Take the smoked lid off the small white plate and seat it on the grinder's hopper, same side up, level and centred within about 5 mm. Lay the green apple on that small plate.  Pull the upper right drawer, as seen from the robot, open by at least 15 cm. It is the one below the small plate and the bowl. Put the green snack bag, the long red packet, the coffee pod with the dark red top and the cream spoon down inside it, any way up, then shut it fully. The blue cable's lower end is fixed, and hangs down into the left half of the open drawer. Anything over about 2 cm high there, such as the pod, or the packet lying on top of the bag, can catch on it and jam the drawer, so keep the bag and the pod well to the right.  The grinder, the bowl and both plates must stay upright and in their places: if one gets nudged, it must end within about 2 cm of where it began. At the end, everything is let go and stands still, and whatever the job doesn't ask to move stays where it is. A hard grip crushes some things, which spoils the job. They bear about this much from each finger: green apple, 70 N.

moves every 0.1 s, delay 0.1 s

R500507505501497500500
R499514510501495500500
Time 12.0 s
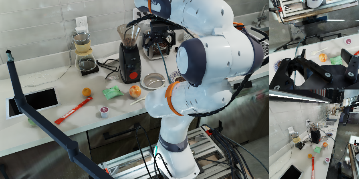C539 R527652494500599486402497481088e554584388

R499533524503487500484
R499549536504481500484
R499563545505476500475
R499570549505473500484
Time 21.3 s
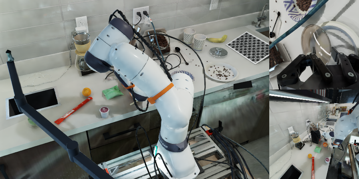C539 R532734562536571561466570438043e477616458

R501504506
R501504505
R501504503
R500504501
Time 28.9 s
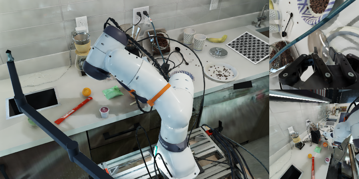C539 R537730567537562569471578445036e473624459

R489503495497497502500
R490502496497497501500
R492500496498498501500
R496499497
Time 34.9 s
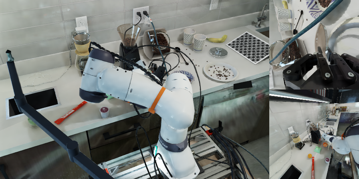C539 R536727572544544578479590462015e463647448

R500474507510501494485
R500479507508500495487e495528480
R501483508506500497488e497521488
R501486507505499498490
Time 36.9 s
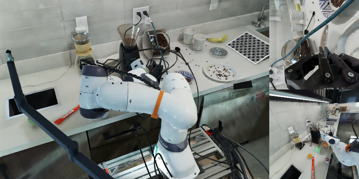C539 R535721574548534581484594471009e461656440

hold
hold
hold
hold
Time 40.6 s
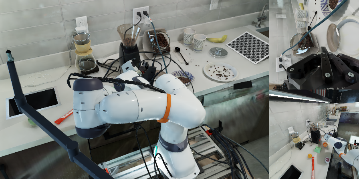C539 R523709554545532583485595472000e462649410

hold
hold
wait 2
R502508503496499501514
R504517507492498503508
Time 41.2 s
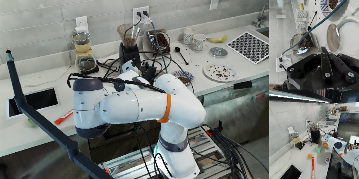C539 R523710554545532583485595472003e461648412

R509531512486497507518
R512543517480497510510
R513546520477497512520
R510542522478498514511
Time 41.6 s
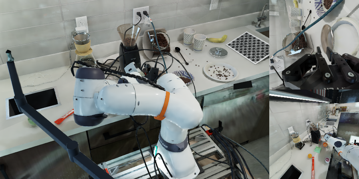C539 R527720557541543580484590460022e462642426

R504531520482498512511
R499523517487498510500
R494517513491498507500
R493515510493498505500
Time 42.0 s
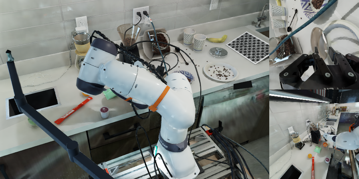C539 R531728563537556574476583450033e466631447

R493510506495497504500
R494506503496497503500
R496502502496498502500e508488509
R497501502496498502500
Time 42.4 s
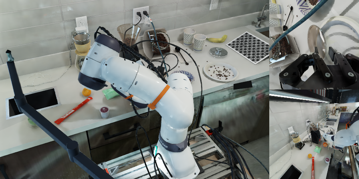C539 R530731564536558574476582448033e468630451

R497500502497499502500
R498498502498500502500
R499498502
R499498502
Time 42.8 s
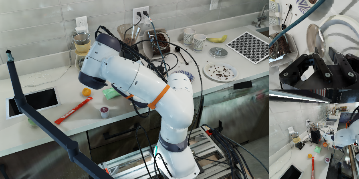C539 R529731565534559573476581446033e469629452

hold
hold
hold
R501502499
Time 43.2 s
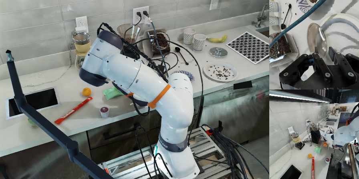C539 R529730565534560573474580446033e470627453

R501502498
R501502498
R503503502
R504504506
R504505508
R504506510
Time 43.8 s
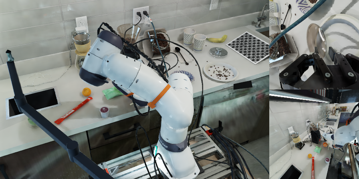C539 R529731565534560572474580446033e470627453

R504507510
R504508510
R504509509
R504509509
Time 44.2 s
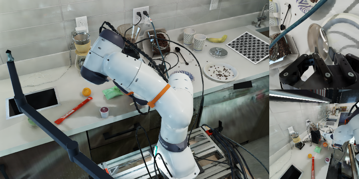C539 R530731567534561572473579446033e471627456

R505510509
R505510510
R504510509
R504509509
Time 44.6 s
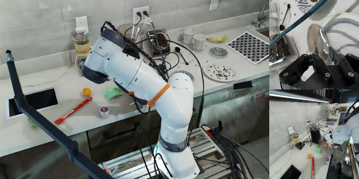C539 R531733569534561572473579445033e471628458

R503508507
R502507506
R502506504
R501506503
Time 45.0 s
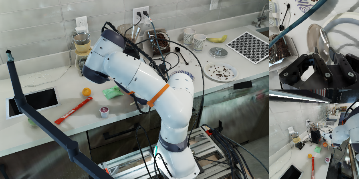C539 R532733570534561572473579445033e471629459

R501505503
R501505503
R501504503
R501503502
R501501502
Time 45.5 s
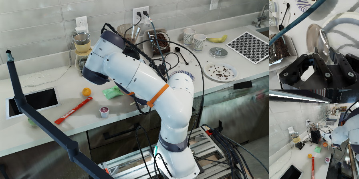C539 R532735571534560572475580445033e471631459

hold
hold
hold
hold
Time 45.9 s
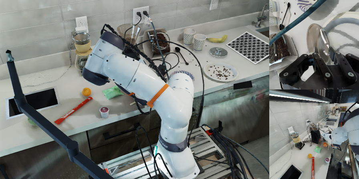C539 R532735571534560572475580446033e471632459

hold
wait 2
R500501499499500500467
R500501499499500500467
R500501499499500500470
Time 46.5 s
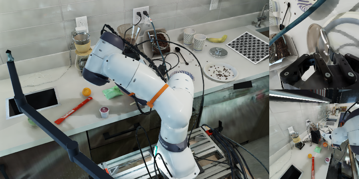C539 R532734571534560573475580446029e471632459

R499501498499500500471
R499501498499500500471
R499501498
R499501498
R499501498
R499501498
R499498500501500499490
R500494501503501498490
R500490503506502497490
R500486504508502496490
R499484504510503495472
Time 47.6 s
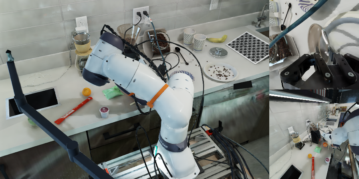C539 R532733572535558574474582448027e470633458

R499482504511503494473
R499479504512504494474
R498478503512505495476
R497476503512505495478
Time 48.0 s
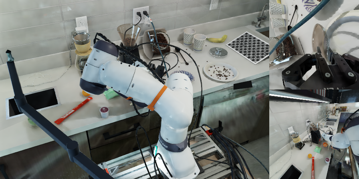C539 R532730572539550577476586456020e466640452

R497475503513505496480
R497475503513505497482
R496475503513504498484
R496477503512504500485
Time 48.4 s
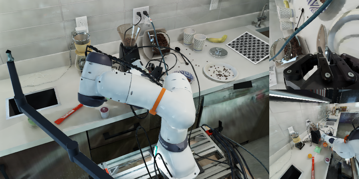C539 R532726571544542579477590464013e462647444

R496478503511504502486
R495479503510504503487
R495479503509504505488
R494480503509504506489
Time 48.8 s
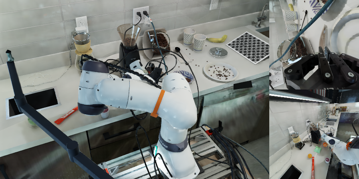C539 R532724571546538580474592471010e461652439

R493481502508504506490e498505483
R493482501508504506490
R492481501508503505490
R493481502507502503491
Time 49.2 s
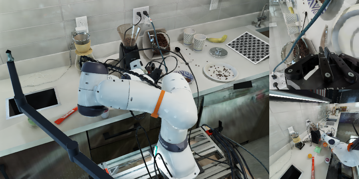C539 R531723571547538580467591476009e461652438

R494482502506501502491
R495482502505500501491
R496482502505500500491
R496482502505500500491
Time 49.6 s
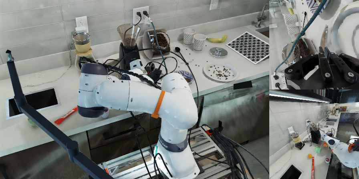C539 R531723571547537580466591478009e461653437

R496482502505500500491
R497483502504500500491
R499486501503500500491
R501491500
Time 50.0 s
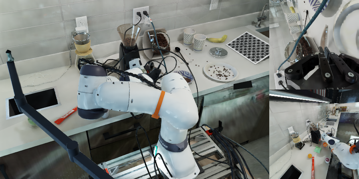C539 R530719572547535581465592480009e460653435

R502496500
hold
hold
hold
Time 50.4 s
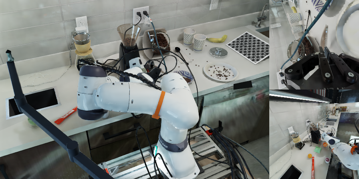C539 R530718571547534581465592481009e460653434

hold
R499500498
R499499495501501501491
R498499492501501502491
R497498489501501503491
R497499487501501503491
R498500487501501503491
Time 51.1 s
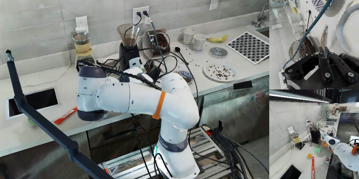C539 R530717570547533582464592484009e460653433

R498502489
R499503492
R499504494
R499504495
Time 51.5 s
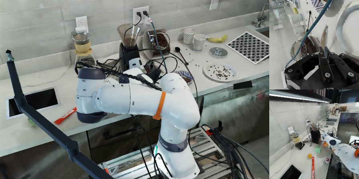C539 R530716569547533582463592485009e460653430

R499504496
R499505496
R499504496
R499503497
R498502497
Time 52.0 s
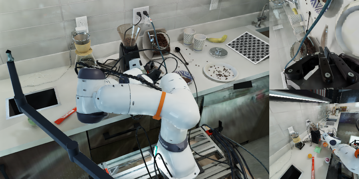C539 R530717568547533582462591485009e460653430

R498501498
hold
hold
hold
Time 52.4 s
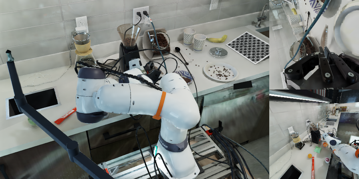C539 R529717567547534582461591485009e460652430

hold
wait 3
R500499498
R500498495
R499497492500500500491
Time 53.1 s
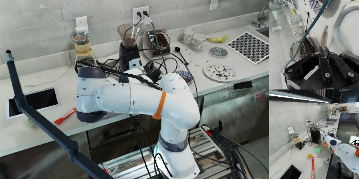C539 R529717567547534581461591485009e460652430

R498497490
R497497489500501501491
R498497489
R498497492
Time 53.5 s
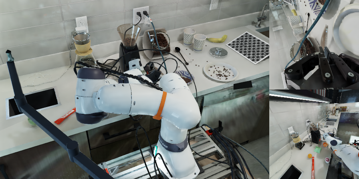C539 R529716564547534581461591485009e460651427

R499498495
R500498498
hold
hold
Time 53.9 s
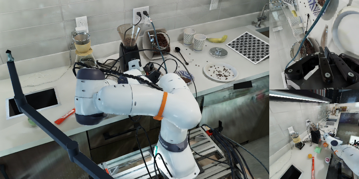C539 R529716563548535581460590485009e460650425

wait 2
R499498498
R499498495
R498497492
R498497489
R497497489
R498498489
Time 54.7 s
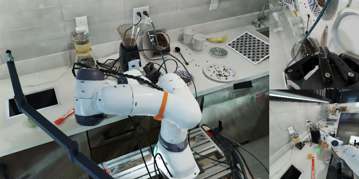C539 R528715561548534581460591485009e460649423

R498499492
R499500495
R500500498
hold
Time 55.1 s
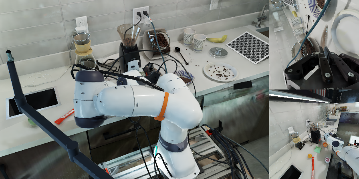C539 R528715559548534581460591485009e460649421

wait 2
R500500497
R499500494
R499500491
R498500489
R498500488
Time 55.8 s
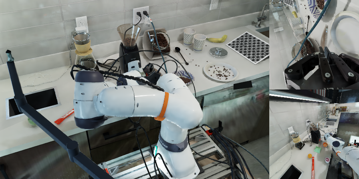C539 R528715557548534581461591485009e460649419

R498499489
R499499492
R499499495
R500499498
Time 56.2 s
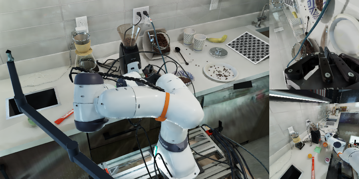C539 R527715555548535581461591484009e461649416

hold
hold
hold
R500499496
R501498492
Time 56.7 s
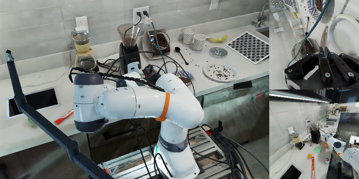C539 R528714555548535581460591485009e461648415

R501498488
R501498485
R501498484
R501497483
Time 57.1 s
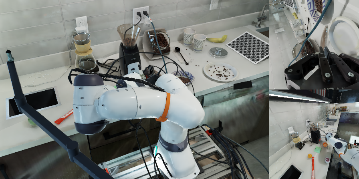C539 R528714551548534581460591485009e461648412

R500495483
R500493483
R499492483
R499491483
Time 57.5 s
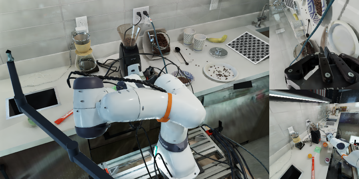C539 R528712547548534581460591485009e463647406

R498489483
R498486484
R497481485500500500491
R496476485499500499491
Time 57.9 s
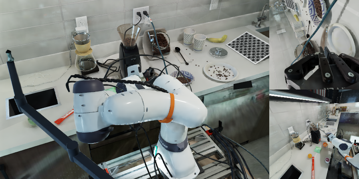C539 R528710542548534581461591485009e465644399

R495473486498499499491
R494472486497499498491
R493471487495499497491
R492471488494499496491
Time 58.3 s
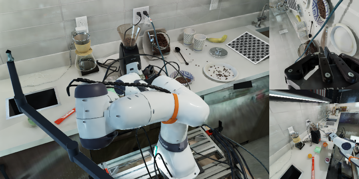C539 R527702537549535580461591484009e470640390

R489467489492499495491
R488463491490498493491
R486459492488498493491
R485457493487498492491e526495468
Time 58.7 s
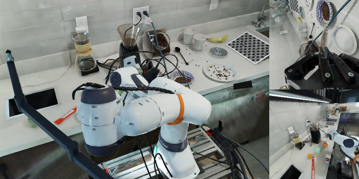C539 R524693534551540576464591477009e477635380

R484456495488497493491e523500472
R481454497490496493491
R476443501494494494491
R473432502496493494491
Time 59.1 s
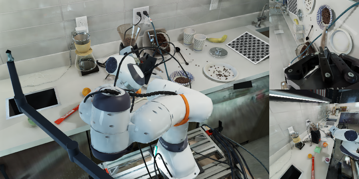C539 R521684530551549571467587463009e485631372

R470422503499491495491
R468416502500490496491
R468414501501489496491
R468413500502489496491
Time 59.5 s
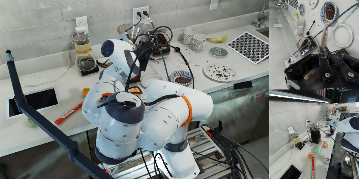C539 R514666530545553572471585456009e491629367

R468414502502489496491
R468416504502489497491
R470424512502489497491
R472432520503489496491
